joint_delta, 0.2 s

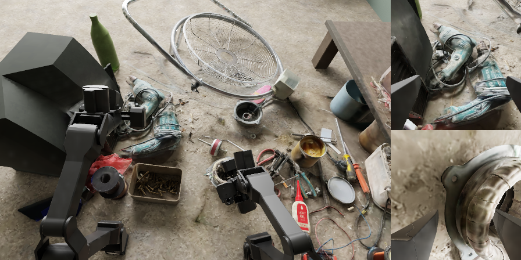R joints 16 66 36 -40 -4 -100, 225 -155 60, 31 16 -94, 84 42 35, 54. L joints 1 70 75 -43 0 0, 355 237 294, 78 2 -62, 2 -100 0, 86. Camera -85 -18 898, 54 2 -84, 7 -100 3

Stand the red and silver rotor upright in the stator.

R493454612327499491499
